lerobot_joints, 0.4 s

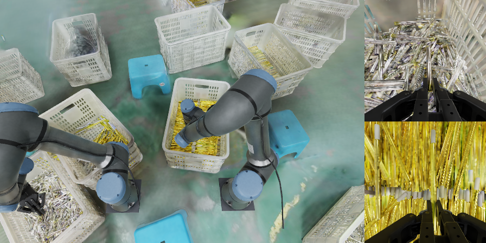R joints -43 -116 -129 -31 85 -219, 400 -87 95, -1 -14 -99, -100 9 0, 9. L joints 5 -119 -118 -58 129 -128, -70 706 155, -59 -38 -71, -55 84 1, 10. Camera -165 -19 1230, 49 0 -87, -2 -100 -1
{"right_j1.pos": -43.0, "right_j2.pos": -116.2, "right_j3.pos": -129.5, "right_j4.pos": -30.8, "right_j5.pos": 84.6, "right_j6.pos": -218.6, "right_grip.pos": 11, "left_j1.pos": 5.2, "left_j2.pos": -119.2, "left_j3.pos": -118.2, "left_j4.pos": -57.9, "left_j5.pos": 128.9, "left_j6.pos": -128.0, "left_grip.pos": 11}

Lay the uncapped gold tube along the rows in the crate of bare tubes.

{"right_j1.pos": -43.0, "right_j2.pos": -117.6, "right_j3.pos": -129.6, "right_j4.pos": -29.2, "right_j5.pos": 84.7, "right_j6.pos": -218.6, "right_grip.pos": 34, "left_j1.pos": 5.3, "left_j2.pos": -120.3, "left_j3.pos": -118.2, "left_j4.pos": -57.4, "left_j5.pos": 128.9, "left_j6.pos": -128.0, "left_grip.pos": 34}
